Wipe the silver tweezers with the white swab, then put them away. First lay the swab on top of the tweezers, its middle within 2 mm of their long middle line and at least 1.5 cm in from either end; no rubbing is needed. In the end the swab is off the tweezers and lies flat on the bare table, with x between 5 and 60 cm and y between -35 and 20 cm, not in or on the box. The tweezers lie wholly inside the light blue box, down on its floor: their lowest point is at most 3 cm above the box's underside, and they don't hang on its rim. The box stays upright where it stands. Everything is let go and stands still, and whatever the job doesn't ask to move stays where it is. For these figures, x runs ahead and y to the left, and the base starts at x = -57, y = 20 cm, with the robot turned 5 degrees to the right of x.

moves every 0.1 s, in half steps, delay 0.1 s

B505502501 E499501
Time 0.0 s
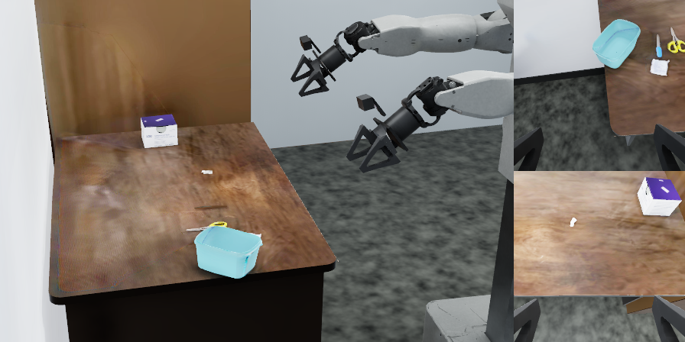C522 R523657776422563493481488597089e673624794 L547654633424561478483515598089e695624668 E500553

R501502496 L501502504 B509504500
R501502496 L501502504 B514506500
B517507500
B518508500
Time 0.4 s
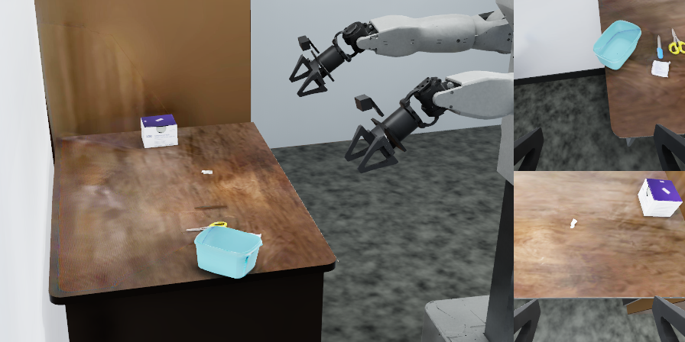C522 R521657775422563493481488597089e671624793 L546654632424561478483515598089e694624667 E500553

B518508500
B518508500
B518508500
B518508500
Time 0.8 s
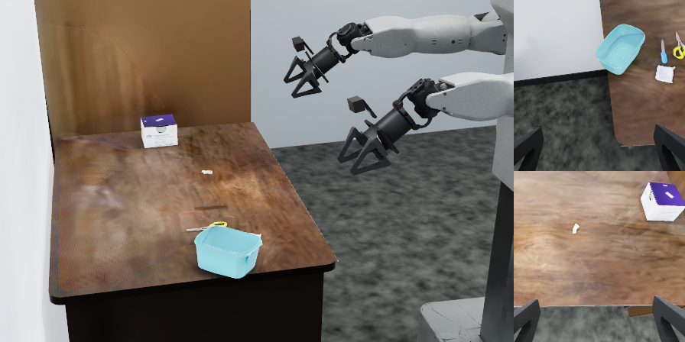C522 R517657772422563493481488597089e667624790 L542654630424561478483515598089e690624664 E500553

B518508500
B518509500
B518509500
B518509500
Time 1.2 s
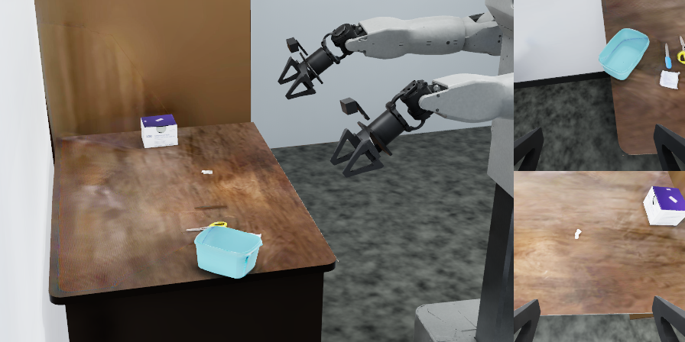C522 R513657769422563493481488597089e663624788 L538654627424561478483515598089e686624662 E500553

B518508500
B518508500
B518508500
B518508500
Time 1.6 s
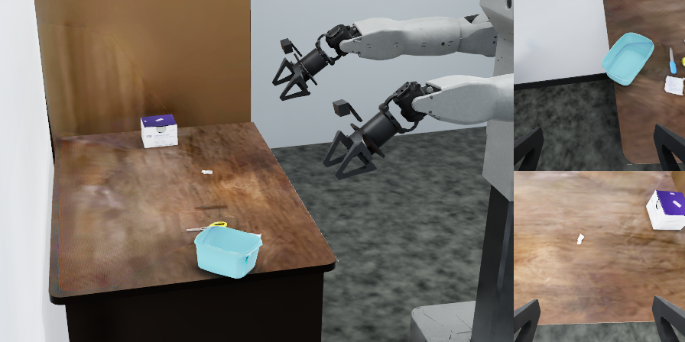C522 R509657767422563493481488597089e659624785 L534654624424561478483515598089e682624659 E500553

B518508500
B518508500
B518508500
B518508500
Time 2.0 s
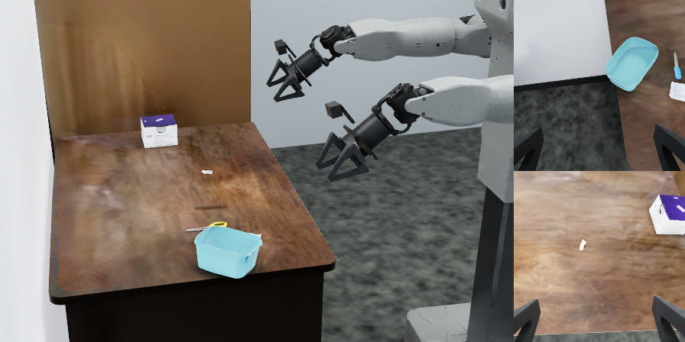C522 R505657764422563493481488597089e655624782 L530654621424561478483515598089e678624656 E500553

B518508500
B518508500
B518508500
B518509500
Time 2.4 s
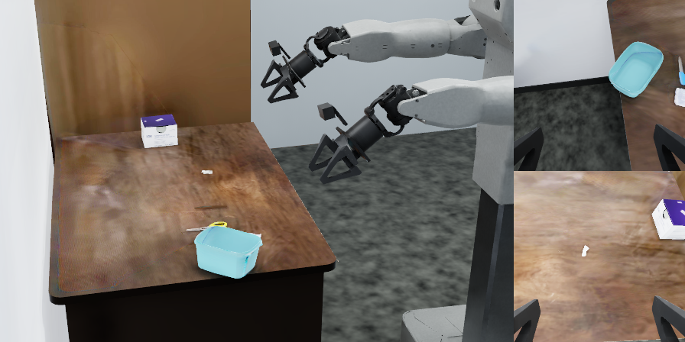C522 R501657761422563493481488597089e651624779 L526654619424561478483515598089e674624654 E500553

B518509500
B518509500
B519508500
B519508500
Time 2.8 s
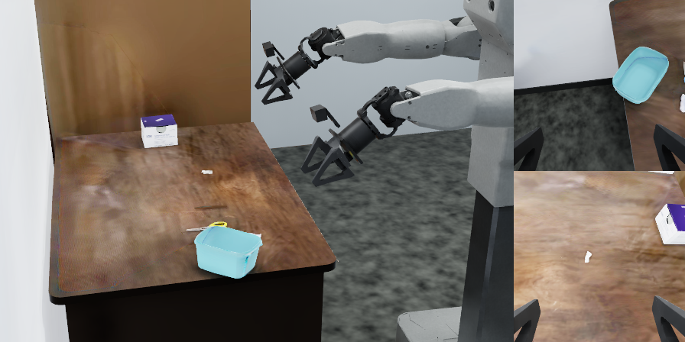C522 R497657758422563493481488597089e647624777 L522654616424561478483515598089e670624651 E500553

B519508500
B518508500
B518508500
B518508500
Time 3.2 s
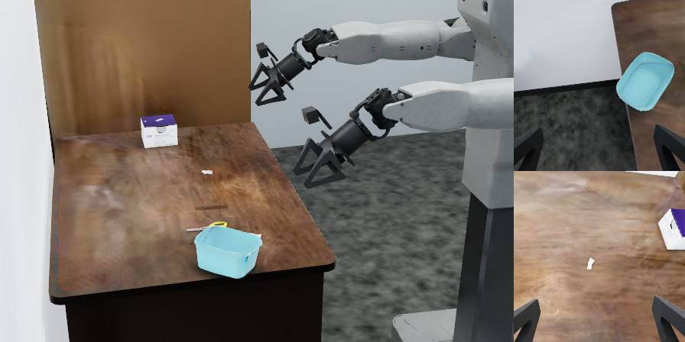C522 R493657756422563493481488597089e643624774 L518654613424561478483515598089e665624648 E500553

B518508500
B518508500
B518508500
B518508500
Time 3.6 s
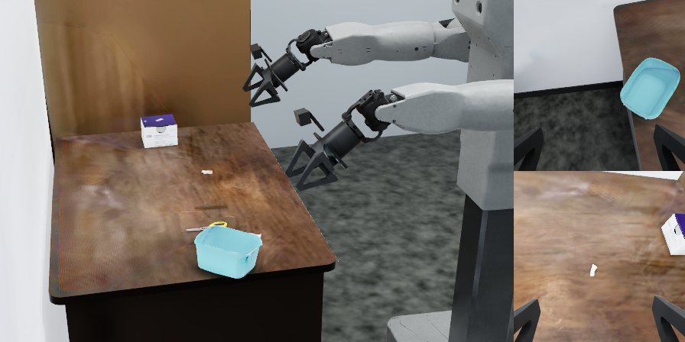C522 R489657753422563493481488597089e639624771 L514654611424561478483515598089e661624645 E500553

B518509500
B518509500
B518509500
B518508500
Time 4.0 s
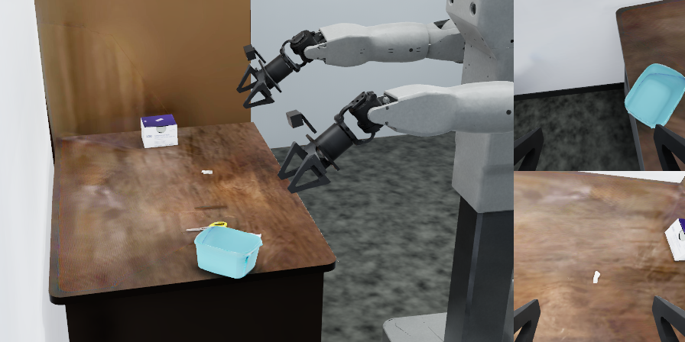C522 R485657750422563493481488597089e635624769 L510654608424561478483515598089e657624643 E500553

B518508500
B518508500
B518508500
B518508500
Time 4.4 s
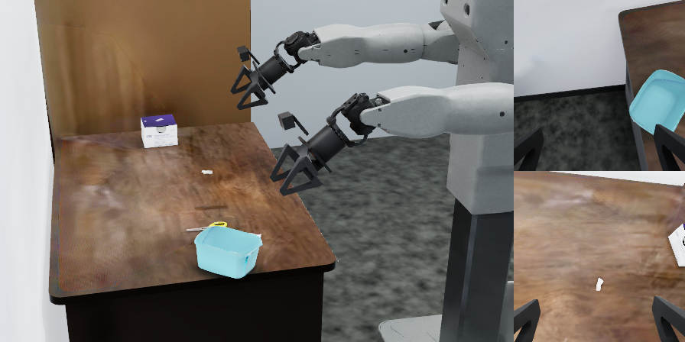C522 R481657748422563493481488597089e631624766 L506654605424561478483515598089e653624640 E500553

B518508500
B518508500
B518508500
B518508500
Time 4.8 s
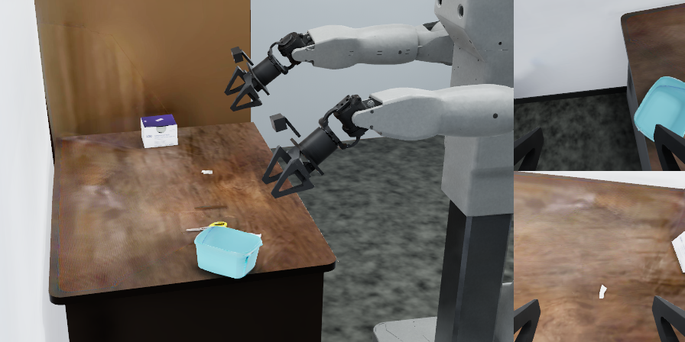C522 R477657745422563493481488597089e627624763 L502654602424561478483515598089e649624637 E500553

B518508500
B518509500
B518509500
B518509500
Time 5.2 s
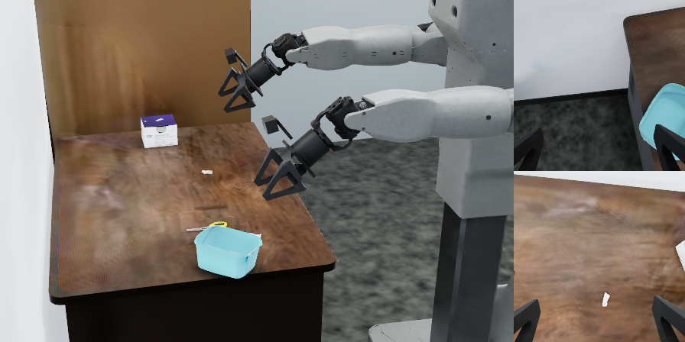C522 R473657742422563493481488597089e623624760 L497654600424561478483515598089e645624635 E500553

B518508500
B518508500
B518508500
B518508500
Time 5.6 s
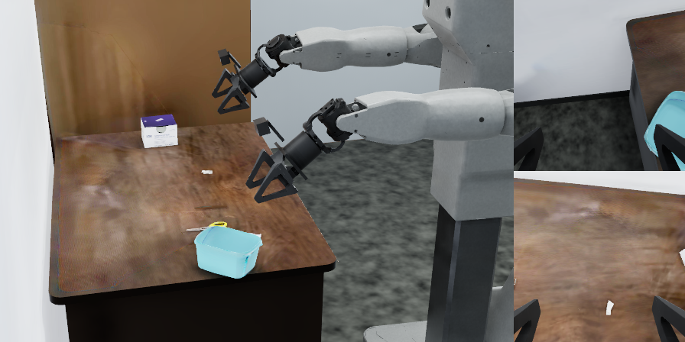C522 R469657740422563493481488597089e619624758 L493654597424561478483515598089e641624632 E500553

B519508500
B519508500
B519508500
B518508500
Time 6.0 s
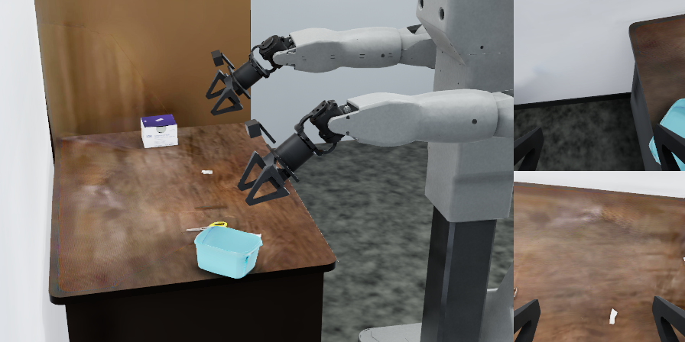C522 R465657737422563493481488597089e615624755 L489654594424561478483515598089e637624629 E500553

B518508500
B518508500
B518509500
B518509500
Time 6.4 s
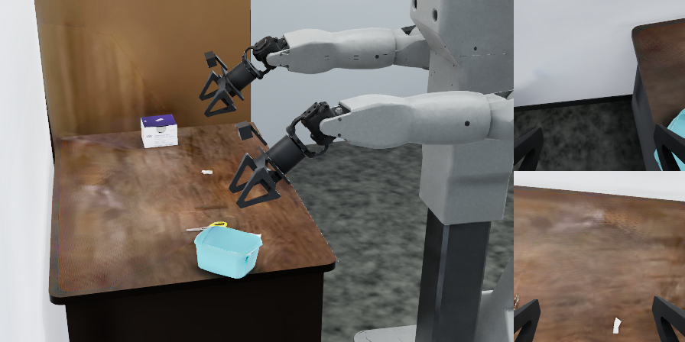C522 R460657734422563493481488597089e611624752 L485654592424561478483515598089e633624627 E500553

B518509500
B518508500
B518508500
B518508500
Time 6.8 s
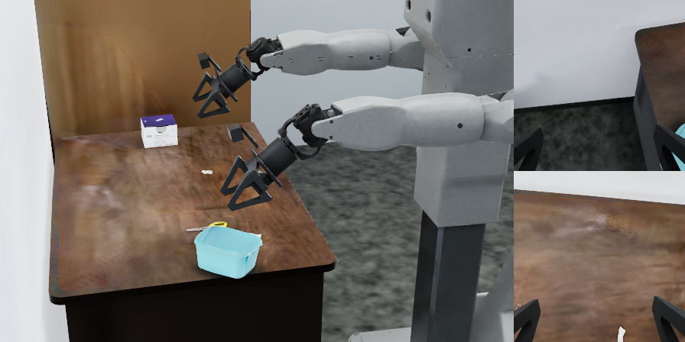C522 R456657731422563493481488597089e607624749 L481654589424561478483515598089e629624624 E500553

B518508500
B518508500
B518508500
B518508500
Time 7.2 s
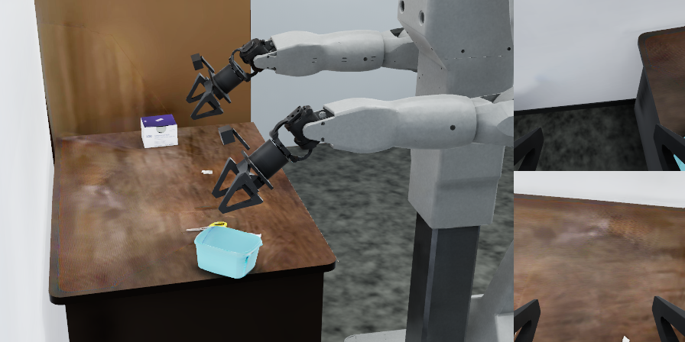C522 R452657729422563493481488597089e603624747 L477654586424561478483515598089e625624621 E500553

B518508500
B518508500
B518508500
B518509500
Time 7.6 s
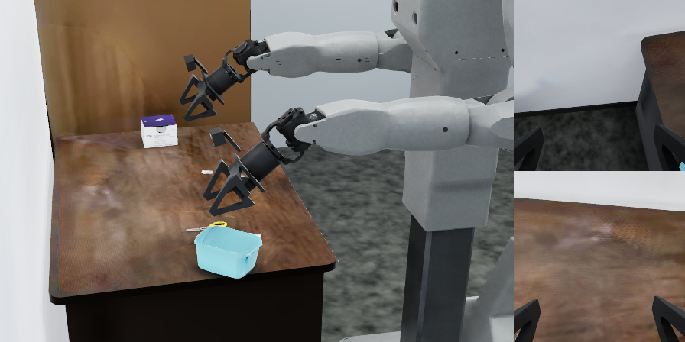C522 R448657726422563493481488597089e599624744 L473654584424561478483515598089e621624618 E500553

B518509500
B518509500
B518508500
B518508500
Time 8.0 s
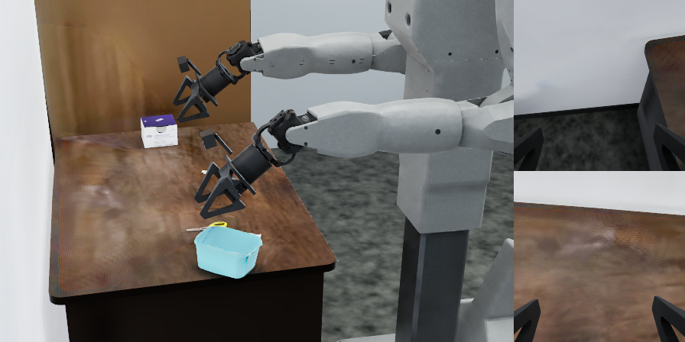C522 R444657723422563493481488597089e595624741 L469654581424561478483515598089e617624616 E500553

B514506500
B509504500
B505502500
hold
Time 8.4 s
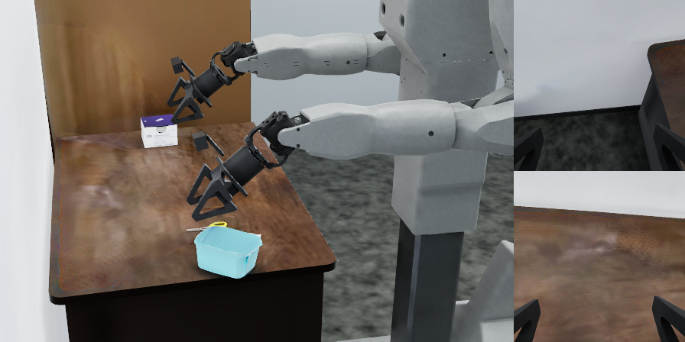C522 R441657721422563493481488597089e592624739 L466654579424561478483515598089e614624614 E500553

hold
hold
R508514503502488488460
R513526508504478476460
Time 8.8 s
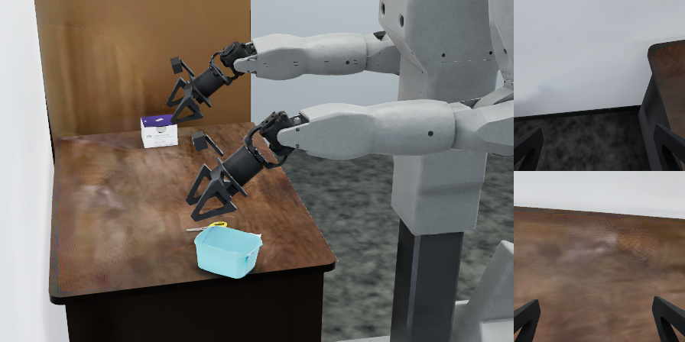C522 R442658720423564492480488597082e591623741 L466654579424561478483515598089e614624613 E500553

R512532523507472471471
R503524537509474473492
R504524535511472476500
R506528532513470476500
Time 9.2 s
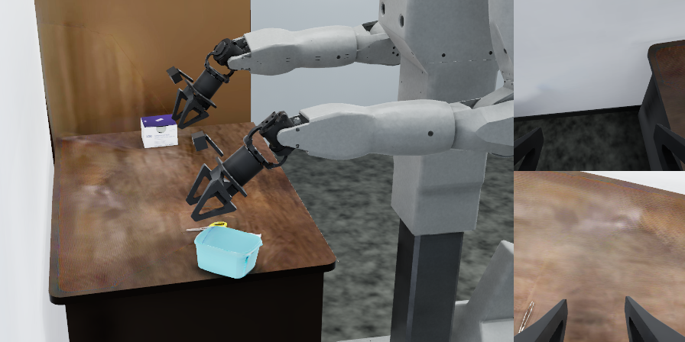C522 R445665722440577481459491591045e584621755 L466654579424561478483515598089e614624613 E500553

R510532536513470476500
R507530542512470478500
R503528549516468481500
R500528553517468483500
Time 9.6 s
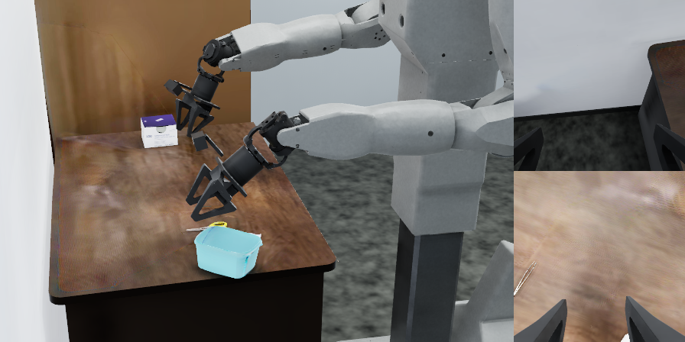C522 R449673725460588474438495579046e574614772 L466654579424561478483515598089e614624613 E500553

R499528553517468485500
R498526555517468485500
R499526553519468485500
R496524554519468487500
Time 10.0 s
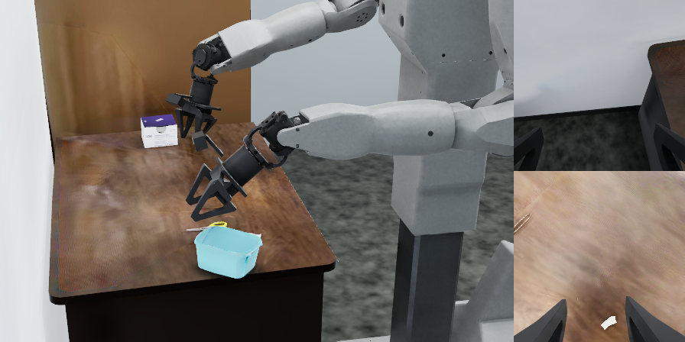C522 R453681732478595476421497561046e563605784 L466654579424561478483515598089e614624613 E500553

R494524556518468491500
R496526554518466491500
R500528557520466491500
R498528555520468491500
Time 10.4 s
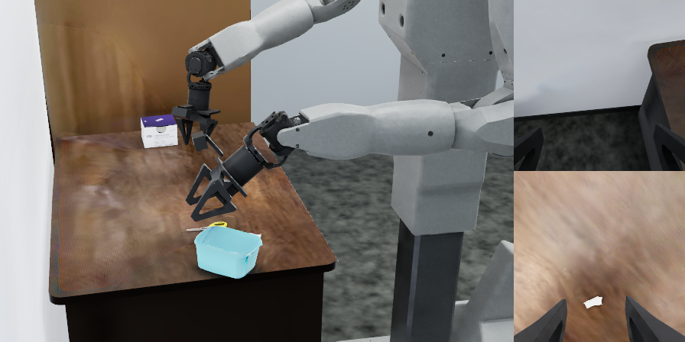C522 R455688741492598484408499539046e554598789 L466654579424561478483515598089e614624613 E500553

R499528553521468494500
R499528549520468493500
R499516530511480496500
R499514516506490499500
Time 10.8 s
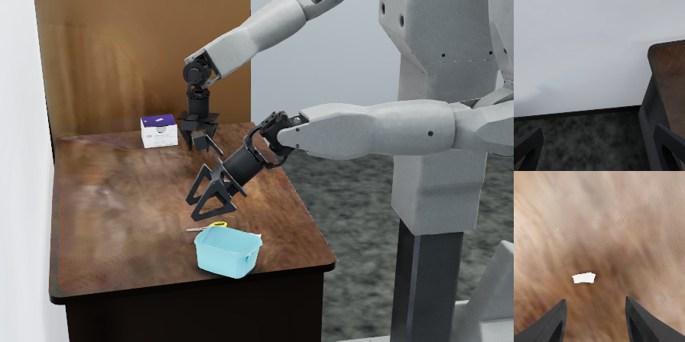C522 R457695749499600496402500518046e549595789 L466654579424561478483515598089e614624613 E500553

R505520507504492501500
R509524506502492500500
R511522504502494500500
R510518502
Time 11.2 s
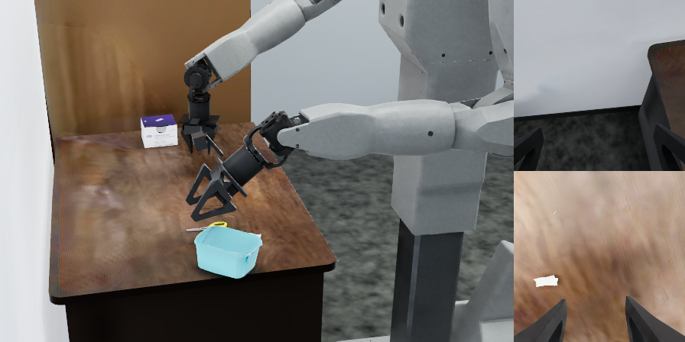C522 R457698752499600499401499513046e548595789 L466654579424561478483515598089e614624613 E500553

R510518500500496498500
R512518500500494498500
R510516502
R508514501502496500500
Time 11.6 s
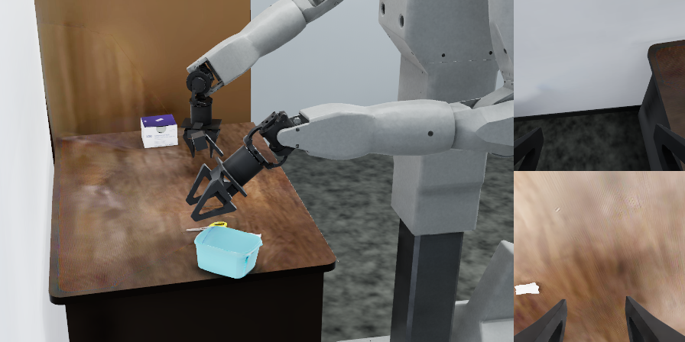C522 R459701752500600499400500510046e548595788 L466654579424561478483515598089e614624613 E500553

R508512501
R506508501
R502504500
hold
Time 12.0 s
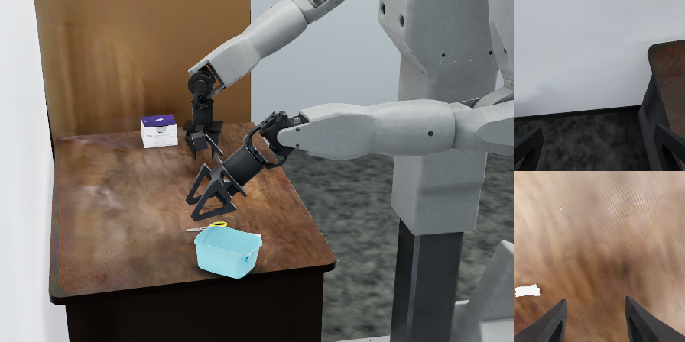C522 R459702753500600500400500509046e549596788 L466654579424561478483515598089e614624613 E500553

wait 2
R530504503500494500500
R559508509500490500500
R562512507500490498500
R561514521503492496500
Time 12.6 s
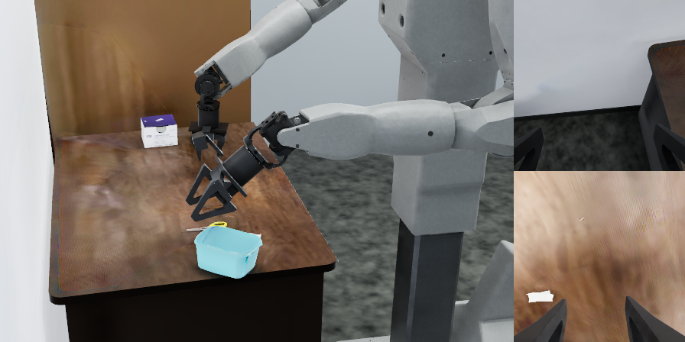C522 R465703751499600499400499504046e552595791 L466654578424561478483515597089e614624613 E500553

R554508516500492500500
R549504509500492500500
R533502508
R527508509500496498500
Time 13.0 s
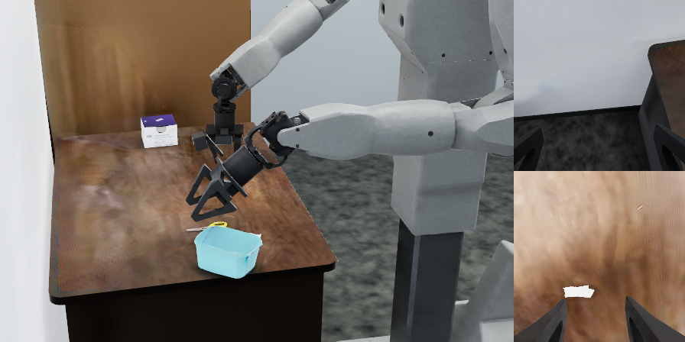C522 R475705753500600499400500499046e557594796 L466654578424561478483515597089e614624613 E500553

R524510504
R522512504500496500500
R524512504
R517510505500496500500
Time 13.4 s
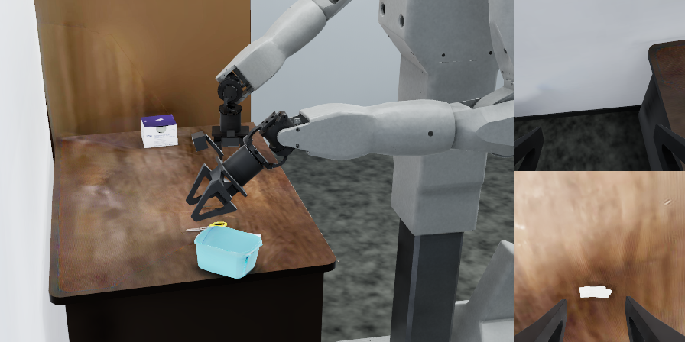C522 R479707754500600499400500497046e560594797 L466654578424561478483515597089e614624613 E500553

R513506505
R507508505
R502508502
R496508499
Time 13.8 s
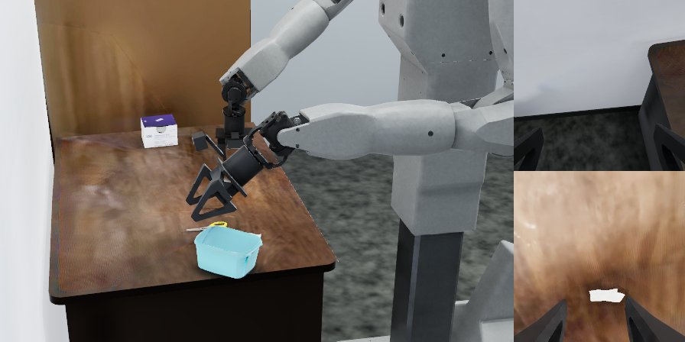C522 R481708754500600499400500495046e561594798 L466654578424561478483515597089e614624613 E500553

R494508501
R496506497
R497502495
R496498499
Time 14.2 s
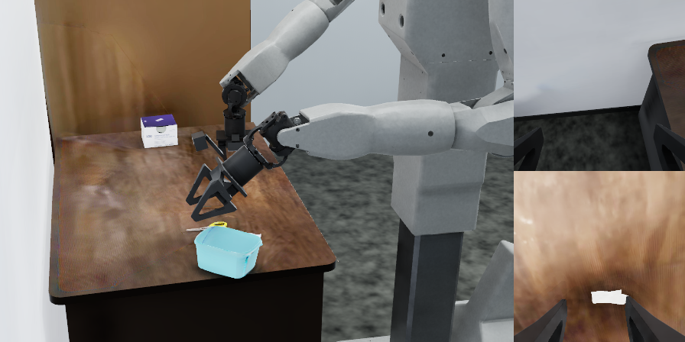C522 R481710755500600500400500495046e561594797 L466654578424561478483515597089e614624613 E500553

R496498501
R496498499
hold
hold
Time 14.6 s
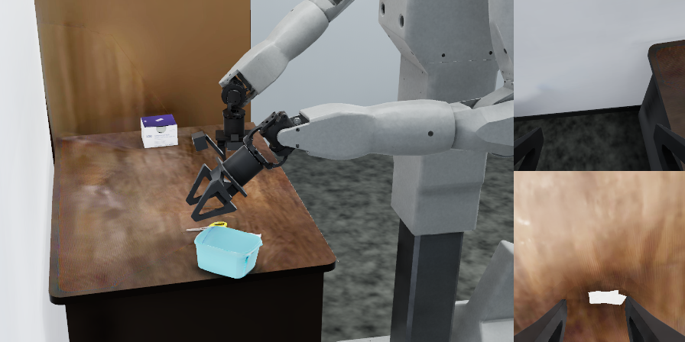C522 R480710755500600500400500495046e560594797 L466654578424561478483515597089e614624613 E500553

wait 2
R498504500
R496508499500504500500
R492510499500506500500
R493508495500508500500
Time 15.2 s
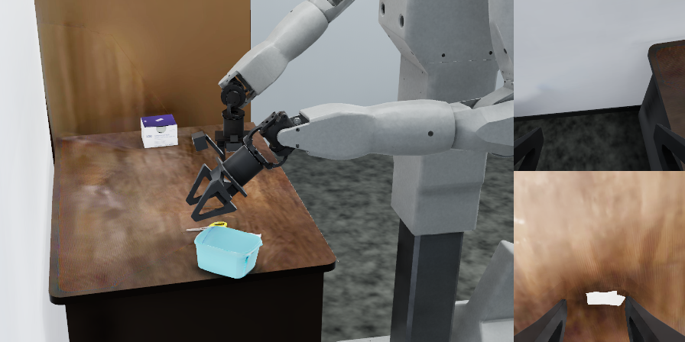C522 R480711755500600500400500496046e560595796 L466654578424561478483515597089e614624613 E500553

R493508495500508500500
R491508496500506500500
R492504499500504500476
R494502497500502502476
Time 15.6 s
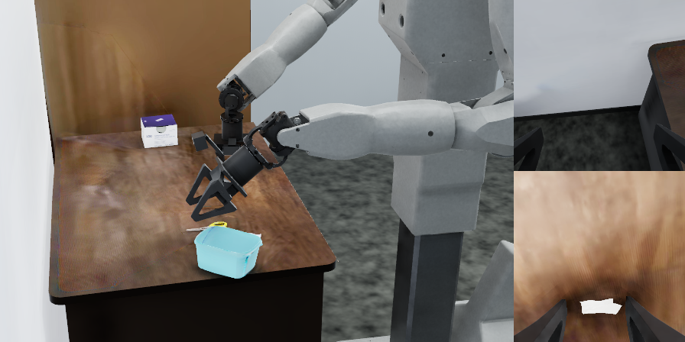C522 R479712755501600501400501499042e560596794 L466654578424561478483515597089e614624613 E500553

R496502499499502504485
R500502498498500502495
R498502498500500502495
R498500498500500500495
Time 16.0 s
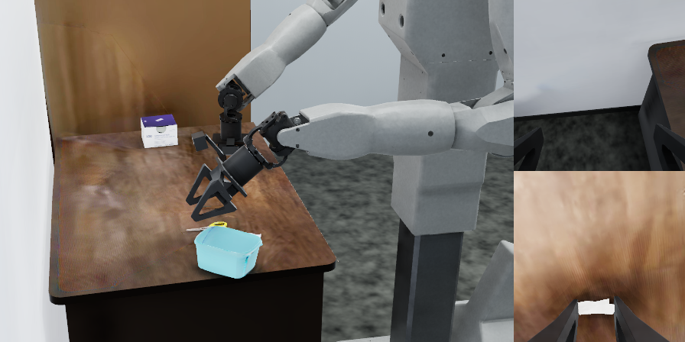C522 R478712755499600500400499500028e559596794 L466654578424561478483515597089e614624613 E500553

R506488499500502500505
R514478501
R523462496498484498500
R530456501500468498500
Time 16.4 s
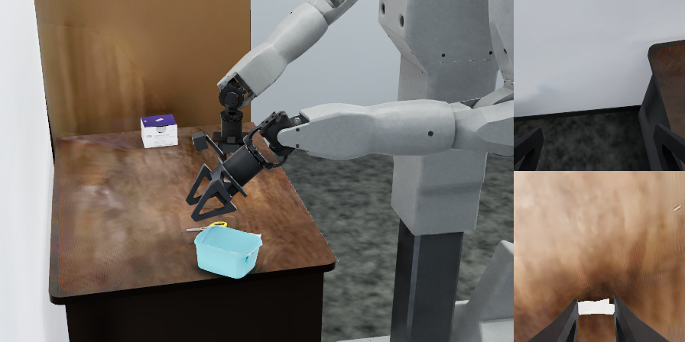C522 R479710752499600499400499499028e560595795 L466654578424561478483515597089e614624613 E500553

R513464494502462500500
R500478480502460500500
R494492468500460500500
R486490453498462502500
